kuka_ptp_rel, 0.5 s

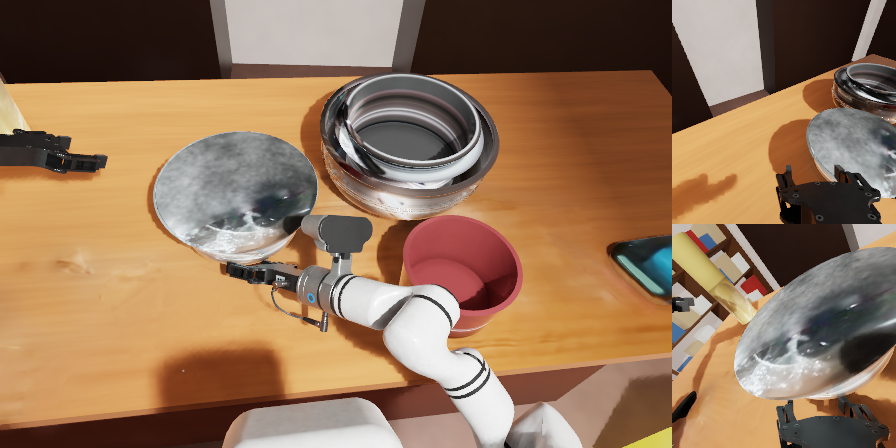R joints 35 124 -101 -106 -151 -66 216, 423 92 49, 54 67 -51, 39 -74 -55, 62. L joints -45 -68 50 71 110 103 -153, 497 312 226, 65 -41 -64, -53 -85 0, 62. Camera 17 18 686, 61 -8 -79, -5 -100 6

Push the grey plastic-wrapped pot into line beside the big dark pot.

R: PTP_REL {A1 17.65, A2 -1.42, A3 -0.37, A4 19.86, A5 -9.02, A6 8.24, A7 13.79}
